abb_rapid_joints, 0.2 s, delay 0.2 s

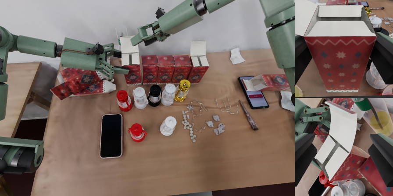R joints 160 -95 -95 -54 54 84 4, 569 116 220, 11 77 -62, 59 -56 -59, 58. L joints 50 81 -94 -82 -78 86 55, 529 171 163, 7 -92 -38, -100 -7 0, 57. Camera 201 106 551, 43 -2 -90, -3 -100 0
T_ROB_R: MoveAbsJ [159.9,-94.7,-94.6,-54.2,54.2,84.2,3.7], vmax, fine, tool0;
T_ROB_R: g_MoveTo 57.8;
T_ROB_L: MoveAbsJ [49.9,81.5,-93.7,-81.7,-78.2,86.1,55.3], vmax, fine, tool0;
T_ROB_L: g_MoveTo 57.1;

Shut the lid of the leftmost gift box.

T_ROB_R: MoveAbsJ [160.2,-97.4,-95.7,-47.7,53.7,78.8,-0.9], vmax, fine, tool0;
T_ROB_R: g_MoveTo 62.0;
T_ROB_L: g_MoveTo 44.6;
